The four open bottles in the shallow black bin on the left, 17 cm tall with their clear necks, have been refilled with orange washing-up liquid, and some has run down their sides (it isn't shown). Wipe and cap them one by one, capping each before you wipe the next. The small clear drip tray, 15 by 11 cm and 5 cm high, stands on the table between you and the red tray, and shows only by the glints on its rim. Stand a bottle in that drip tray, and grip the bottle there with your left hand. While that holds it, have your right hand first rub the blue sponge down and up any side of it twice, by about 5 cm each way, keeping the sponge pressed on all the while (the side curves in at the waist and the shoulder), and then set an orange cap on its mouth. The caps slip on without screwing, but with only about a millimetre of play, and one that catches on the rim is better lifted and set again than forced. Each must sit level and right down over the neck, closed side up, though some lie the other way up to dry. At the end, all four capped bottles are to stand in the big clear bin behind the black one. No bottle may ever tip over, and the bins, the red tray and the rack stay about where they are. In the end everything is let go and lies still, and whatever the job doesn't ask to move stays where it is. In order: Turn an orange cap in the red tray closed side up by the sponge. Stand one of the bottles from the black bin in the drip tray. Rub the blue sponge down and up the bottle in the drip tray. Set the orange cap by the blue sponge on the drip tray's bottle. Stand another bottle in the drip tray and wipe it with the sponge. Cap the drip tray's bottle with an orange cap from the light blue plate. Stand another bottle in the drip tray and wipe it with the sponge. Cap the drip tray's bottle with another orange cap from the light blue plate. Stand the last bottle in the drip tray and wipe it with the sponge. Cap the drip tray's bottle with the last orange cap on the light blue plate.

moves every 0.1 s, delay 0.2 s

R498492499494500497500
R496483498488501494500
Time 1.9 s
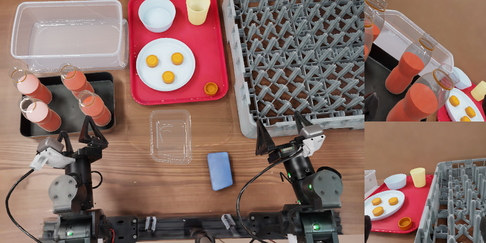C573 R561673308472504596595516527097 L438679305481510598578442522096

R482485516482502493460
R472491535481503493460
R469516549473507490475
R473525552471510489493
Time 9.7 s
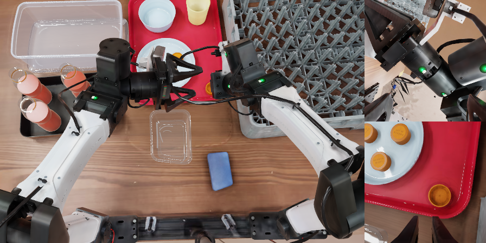C573 R527692340470584545595521524011 L512656322596524518517408534069

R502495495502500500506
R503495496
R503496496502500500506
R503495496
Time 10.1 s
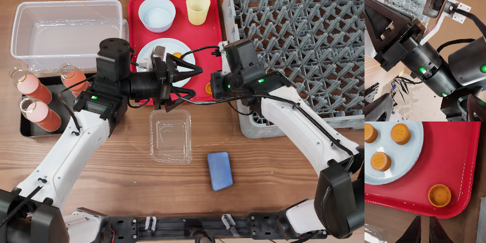C573 R527692340470584545595521524007 L512656322596524517517408534069

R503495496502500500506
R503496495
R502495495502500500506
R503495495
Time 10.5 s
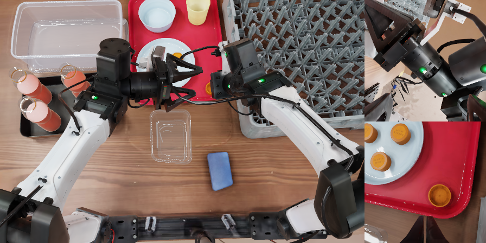C573 R527692340470584545595521524002 L512656322596524517517408534069

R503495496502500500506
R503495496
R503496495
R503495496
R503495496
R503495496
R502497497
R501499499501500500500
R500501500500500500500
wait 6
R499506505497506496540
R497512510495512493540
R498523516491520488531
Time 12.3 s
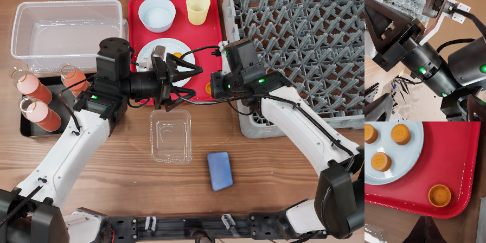C573 R527692340471584545595521523010 L512656322596524517517407534069

R498529517489526485512
R502530517490526485506
R505527516492524486500
R507521512497517491500
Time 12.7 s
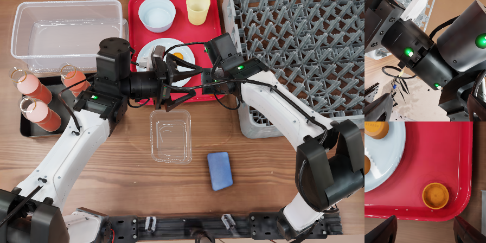C573 R526701343488593536599511505050 L512656322596524517517407534069

R505517508501510495500
R503509504502505497500
R503506501501503497500
R503507499500502496500
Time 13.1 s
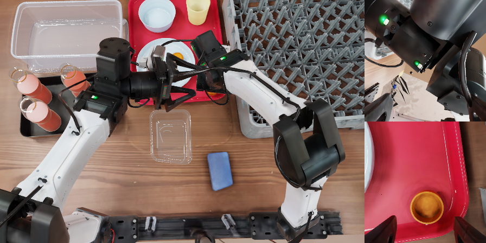C573 R527708346501595531599503489050 L512656322596524517517407534069

R503507498500501496500
R502507498500501497500
R502506498500500497500
R502507498499500497500
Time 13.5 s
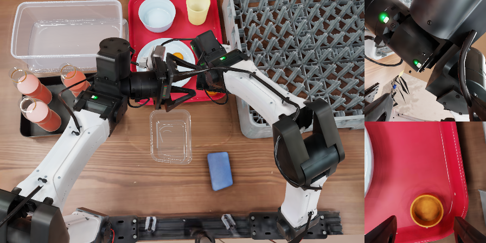C573 R527708346502595532599503487050 L512656322596524517517407534069

R502507497499500497500
R502507497499500497500
R502507497499500497500
R502506498499500497500
R502506498499500497500
R502506498500500497500
R502504498
R502504498
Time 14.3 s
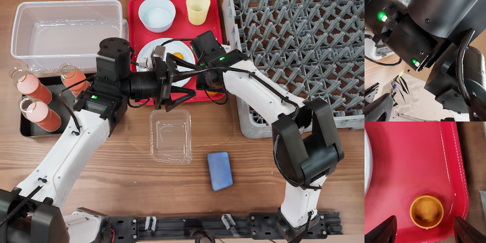C573 R527709346502595532599503487050 L512656322596524517517407534069

R502504497
R502504497
R502504497
R502504497
R502504497
R501504498
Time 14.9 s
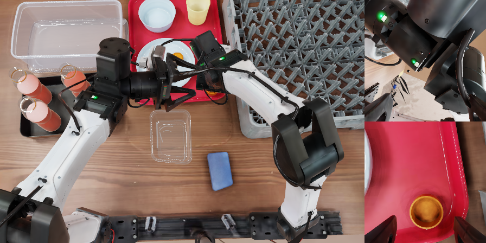C573 R527709346502595532599502487050 L512656322596524517517407534069

R501502499
hold
hold
hold
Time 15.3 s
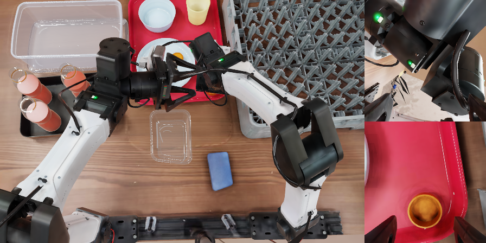C573 R527709346504595532599501487050 L512656322596524517517407534069

R500508499
R499514498
R499522497
R500527496
R501526496
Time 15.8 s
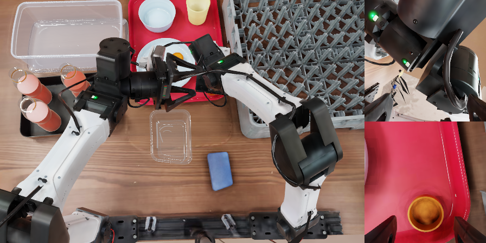C573 R527712346503594533599501487050 L512656322596524517517407534069

R501522496
R500515497
R500511498
R500507498499500500495
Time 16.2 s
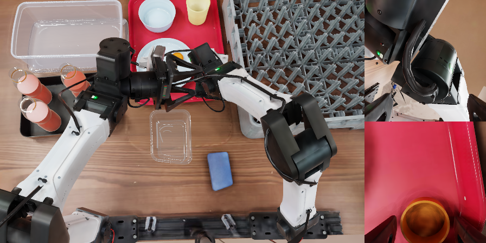C573 R527719345504594533599500487050 L512656322596524517517407534069

R501506497498500500495
R501506497498500500492
R500506497498500500492
R500506497498500500492
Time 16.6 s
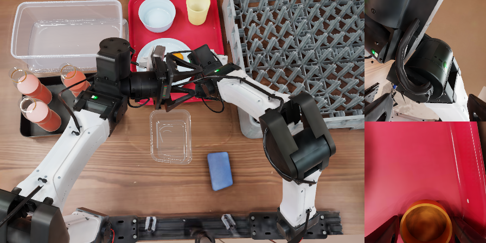C573 R527720345504594534599500487045 L512656322596524517517407534069

R500505497498500500492
R500506497498500500492
R500506497498500500495
R500505497498500500495
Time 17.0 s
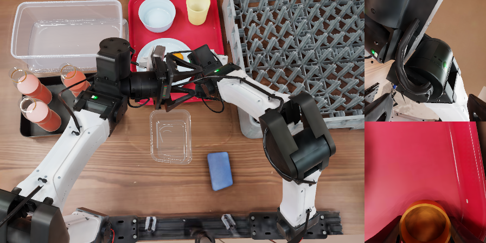C573 R527720346504594534599500487039 L512656322596524517517407534069

R496494501499497502506
R492482506500495504500
R494474507501492504500
R496466509502490505500
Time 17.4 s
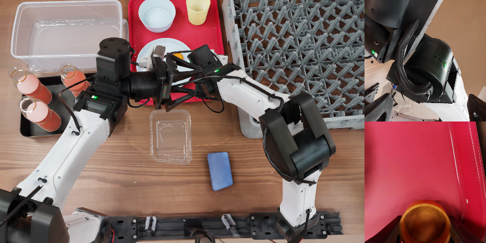C573 R527720346504594534599500487039 L512656322596524517517407534069

R499459505505480505500
R501451502508471505500
R503445499511465504500
R502446497512461503500
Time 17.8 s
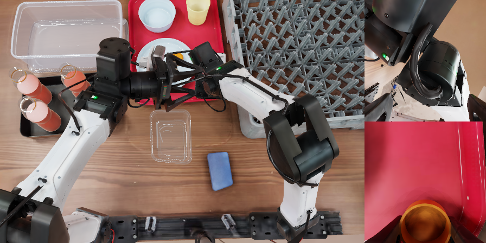C573 R526716345500594533600501499039 L512656322596524517517407534069

R501447491516467511500
R501446485519474519500
R502445476520482526500
R500445471520486530500
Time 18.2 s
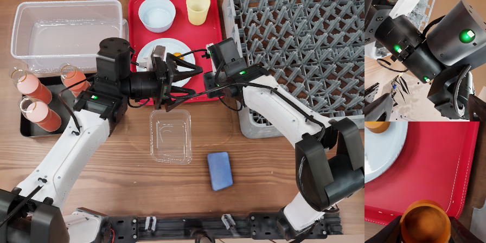C573 R528703344485590542596503527039 L512656322596524517517407534069

R500448466519487532500
R500451464518487532500
R500452462517486532500 L502499501498500499500
R499452461517486532500 L504498504496499498500
